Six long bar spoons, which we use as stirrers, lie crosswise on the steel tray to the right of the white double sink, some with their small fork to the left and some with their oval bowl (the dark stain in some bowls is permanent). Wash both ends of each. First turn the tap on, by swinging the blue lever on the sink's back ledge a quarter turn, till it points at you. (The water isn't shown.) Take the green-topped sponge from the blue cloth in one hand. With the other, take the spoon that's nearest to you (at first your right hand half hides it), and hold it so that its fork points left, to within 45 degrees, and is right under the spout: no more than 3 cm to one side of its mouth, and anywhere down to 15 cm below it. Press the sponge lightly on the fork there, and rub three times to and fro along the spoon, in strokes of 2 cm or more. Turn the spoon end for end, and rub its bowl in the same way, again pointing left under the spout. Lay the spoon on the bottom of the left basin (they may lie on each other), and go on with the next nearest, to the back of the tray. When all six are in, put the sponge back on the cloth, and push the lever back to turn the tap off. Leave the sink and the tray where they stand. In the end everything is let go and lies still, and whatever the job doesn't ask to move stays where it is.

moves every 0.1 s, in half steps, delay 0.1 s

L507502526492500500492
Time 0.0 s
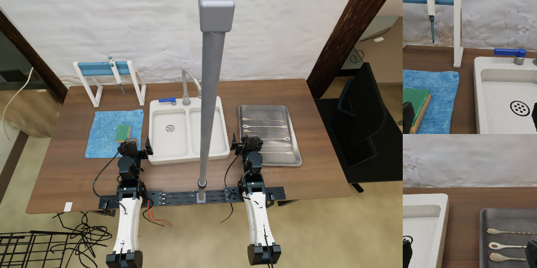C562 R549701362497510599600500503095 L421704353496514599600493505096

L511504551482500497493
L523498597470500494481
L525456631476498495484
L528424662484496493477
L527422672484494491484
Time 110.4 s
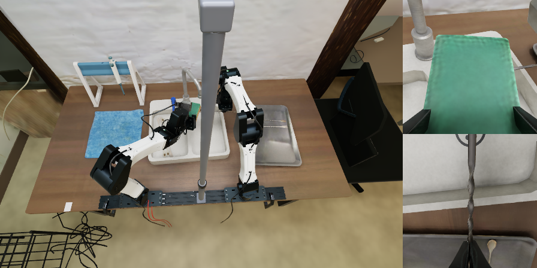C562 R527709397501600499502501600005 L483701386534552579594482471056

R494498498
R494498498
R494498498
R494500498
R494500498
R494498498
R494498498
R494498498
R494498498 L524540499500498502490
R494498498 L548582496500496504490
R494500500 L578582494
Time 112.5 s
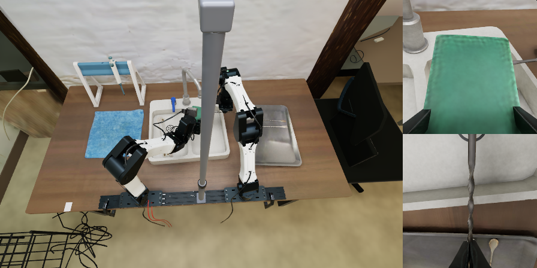C562 R528710397503600497502503600005 L491712387530547583595483475056

R486488499504500508497 L477524489490506505490
R484488499504500508497 L426530492490504507490
R486488499504500508497 L404532491490504507490
R488488499504500506497 L454528492490504509490
R492488500504500506497 L514524491489504511490
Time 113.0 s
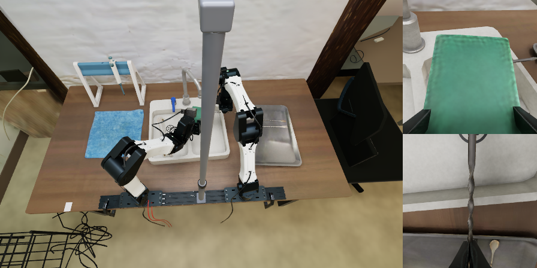C562 R528710397502600497502503600005 L487712387533547582594481473056

R492488500504500506497 L567518487490506509490
R492488502504500506497 L593512487490506507490
R490488499504500506497 L535520488490504507490
R486488501506500508497 L477526489490504507490
R486488501506500508497 L424534492490502507490
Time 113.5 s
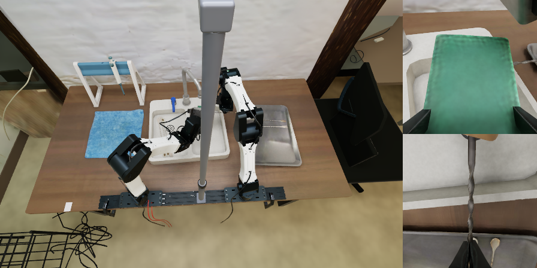C562 R528710397503600497502503600005 L496711386533547582595482473056

R488488501506500506497 L400534493490502507490
R490488501506500506497 L452530492488502509490
R492488500504500504497 L515526489487504511490
R492488500504500504497 L567516487490506509490
R492488500504500506497 L591512487492506508490
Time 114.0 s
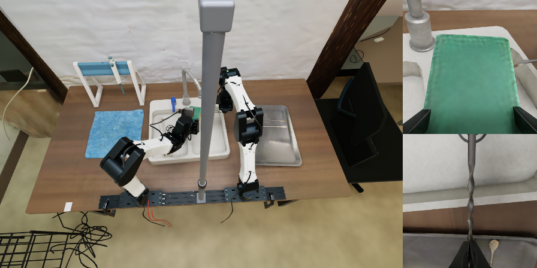C562 R528710397502600497502503600005 L487712387531547583595482475056

R492488500504500506497 L535520490490504507490
R488488499504500508497 L477524489490506505490
R486488501504500508497 L426498492490504507490
R488488501504500506497 L404466491490504507490
R490488501506534506497 L420430494490502509490
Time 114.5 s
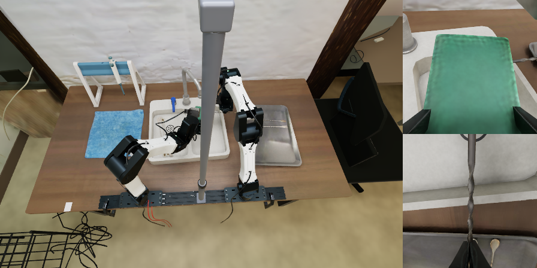C562 R528710397502600497502503600005 L490710386533548582595481473056

R492488502506568504497 L454404490492506508490
R494488502506610502497 L489424489494510506490
R494488502506640500497 L501452490496510504490
R496488502506660500497 L499488490494508506490
R496488502506670500497 L501498490496506506490
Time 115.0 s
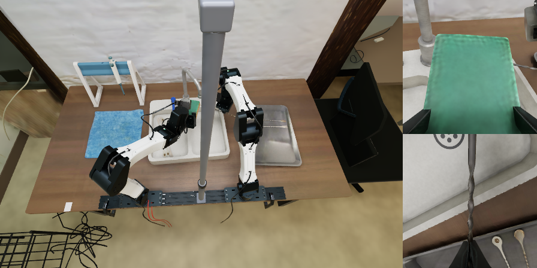C562 R527710397501600497549502587005 L482698386531550581595482474056

R496488502506676500497 L502488494
R496488502506678500497 L502482498
R496488502506678500497 L500482500
R496488502506680498497 L500482500
R498488502506680498497 L502482500
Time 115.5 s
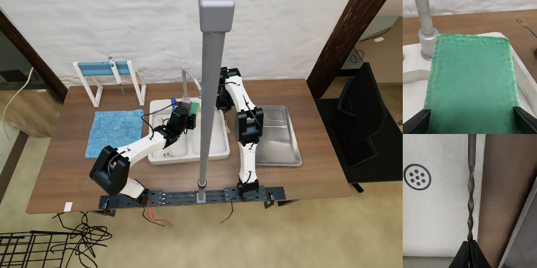C562 R527710397501600497600499503005 L482699386531553579595483474056

R498488504506680498497 L502484500
R498488502506680498497 L504492500
R500488504506680498497 L506498500
R500488504506666496497 L506506500
R502488504506650496497 L506514500
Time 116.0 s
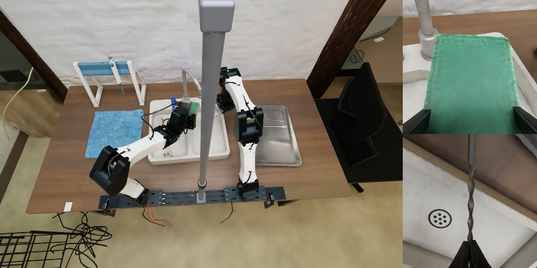C562 R527710397500600496551497414005 L482699386531552580595483474056

R502488504506604496497 L506514500
R502488504506564498497 L506506500
R502488504506534498497 L506496500
R502488504506518498497 L506494500
R502488504506512498497 L504496500
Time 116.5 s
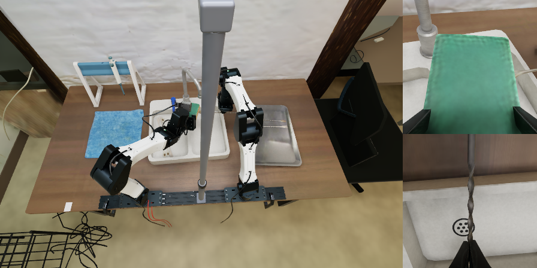C562 R527710397499600496502496400004 L482702386531552579595483474056

R502488504506508498497 L504496500
R502488504508506498497 L504498500
R502488504506504498497 L504498500
R504488504506504498497 L504498500
R504488504506502498497 L504498500
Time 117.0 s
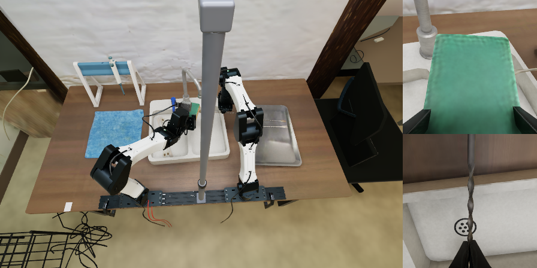C562 R527710397499600496499496400005 L482701386531552580595483474056

R502488504506502496497 L504498498
R502488504506502496497 L504498498
R504488504506502496497
R504488504506502496497
R504488504506502496497
R504488504506502496497
R504488504506502496497
R504488504506502496497
R504488504506502498497
R502488504506502498497
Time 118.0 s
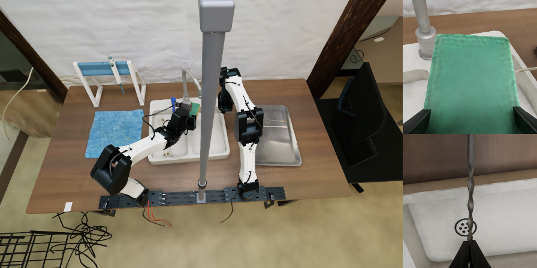C562 R527710397500600496499496400005 L482701386531552580595484473056

R502490502506500498497
R502490502
R502488502
R500490500
R500490500
